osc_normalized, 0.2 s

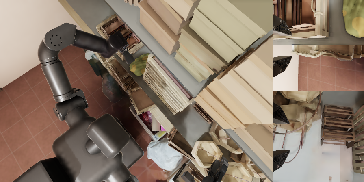R 424 -443 639, 94 17 -31, 29 10 95, 57. L 409 463 538, 0 44 -90, -100 -1 0, 46. Camera 156 -89 1531, 18 22 -96, 78 -63 0

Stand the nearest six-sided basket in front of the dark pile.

[0.018, 0.001, -0.014, 0.000, 0.000, 0.000, -0.11, 0.000, 0.000, 0.000, 0.000, 0.000, 0.000, 0.11]
